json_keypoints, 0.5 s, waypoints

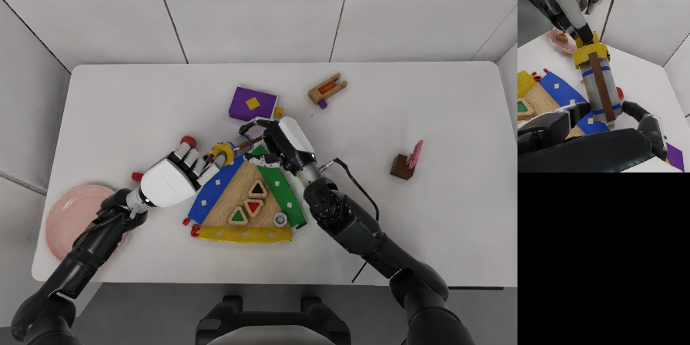R 455 40 126, 1 91 -41, 94 13 31, 40, tips -12 124 171, -10 186 169, -14 119 104, -35 126 109, -55 129 107. L 410 101 175, 74 -55 -38, -16 -70 70, 29, tips 3 125 174, 1 176 171, 10 120 106, 31 124 110, 49 127 105. Camera 150 -7 849, 32 2 -95, -2 -100 -3
{"right": {"points": [453.9, -69.3, 175.2, 426.9, 36.3, 116.7, 483.3, 43.9, 135.0], "thumb": [-12.1, 123.9, 171.2], "index": [-10.0, 186.1, 169.0], "middle": [-13.7, 119.1, 104.2], "ring": [-34.7, 125.6, 109.1], "little": [-54.6, 129.3, 106.5]}, "left": {"points": [321.3, 167.5, 221.4, 406.2, 84.0, 192.7, 413.9, 118.3, 158.1], "thumb": [2.9, 124.5, 174.3], "index": [0.7, 176.4, 171.0], "middle": [10.4, 120.4, 106.5], "ring": [30.7, 123.8, 110.2], "little": [48.7, 127.5, 104.9]}}

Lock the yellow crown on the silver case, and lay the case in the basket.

{"right": {"points": [453.4, -68.7, 174.9, 444.9, 39.7, 123.1, 463.8, 42.2, 129.2], "thumb": [-12.1, 123.4, 171.3], "index": [-9.9, 185.6, 168.9]}, "left": {"points": [320.1, 166.8, 220.4, 402.3, 74.8, 198.4, 414.2, 126.0, 148.4], "thumb": [3.3, 117.7, 175.8], "index": [1.3, 183.9, 172.1]}}
